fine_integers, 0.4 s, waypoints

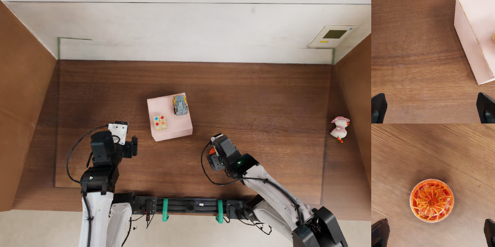R 218 -115 71, 33 15 -93, 45 -90 2, 83. L 253 271 198, 69 7 -72, -5 -99 -13, 80. Camera 66 16 903, 33 2 -94, 3 -100 -1
21789,-11527,7111,-29410,-6960,-5573,8270,25331,27079,19844,-28144,1389,-11261,7993

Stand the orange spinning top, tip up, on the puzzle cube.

21610,-11588,6690,-28963,-7211,-5978,8388,25332,27096,19832,-28150,1394,-11265,8008
